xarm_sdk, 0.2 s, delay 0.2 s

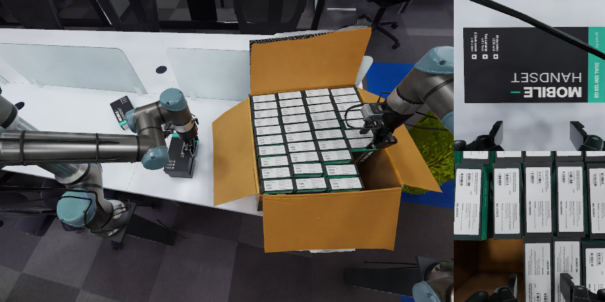R 389 -316 239, -1 3 -100, 97 23 0, 55. L 341 319 108, 0 0 -100, 99 11 0, 82. Camera -62 20 879, 46 18 -87, 19 -98 -10
right.set_servo_cartesian([389.1, -316.2, 239.3, -179.9, -2.0, 103.1])
right.set_gripper_position(537)
left.set_servo_cartesian([340.7, 319.5, 108.3, -180.0, -0.2, 96.4])
left.set_gripper_position(795)

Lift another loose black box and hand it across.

right.set_servo_cartesian([366.2, -237.2, 298.5, -185.9, -7.3, 123.4])
right.set_gripper_position(591)
left.set_servo_cartesian([340.6, 319.3, 108.3, -180.0, -0.2, 96.3])
left.set_gripper_position(799)
